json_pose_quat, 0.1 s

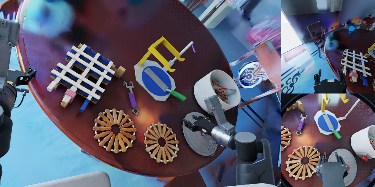R 305 -416 98, 60 -7 -80, 22 -95 24, 40. L 465 219 177, 81 -11 -58, -15 -99 -2, 70. Camera 136 197 697, 38 -51 -77, -22 -86 46
{"right": {"position": [0.305, -0.416, 0.098], "rotation": [0.083, 0.937, 0.143, 0.307], "gripper": 0.040}, "left": {"position": [0.465, 0.219, 0.177], "rotation": [0.026, 0.886, -0.070, 0.458], "gripper": 0.070}}

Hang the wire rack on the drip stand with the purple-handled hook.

{"right": {"position": [0.322, -0.390, 0.105], "rotation": [0.090, 0.929, 0.195, 0.300], "gripper": 0.039}}
